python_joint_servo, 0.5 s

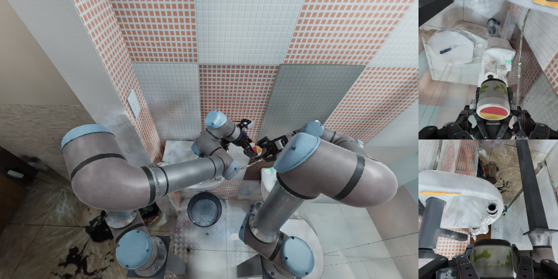R joints 58 -77 108 -69 -49 -152, 449 -205 179, -16 88 -46, -98 -18 0, 55. L joints 39 -79 111 -160 -109 23, 445 -185 238, 12 -66 -74, 98 18 0, 78. Camera -78 17 940, 63 2 -78, 3 -100 0
right.servo_j([1.011, -1.347, 1.879, -1.198, -0.855, -2.659])
right.gripper.move(0.055)
left.servo_j([0.681, -1.378, 1.933, -2.785, -1.899, 0.401])
left.gripper.move(0.078)

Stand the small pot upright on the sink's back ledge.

right.gripper.move(0.015)
left.servo_j([0.662, -1.318, 1.921, -2.832, -1.883, 0.388])
left.gripper.move(0.038)
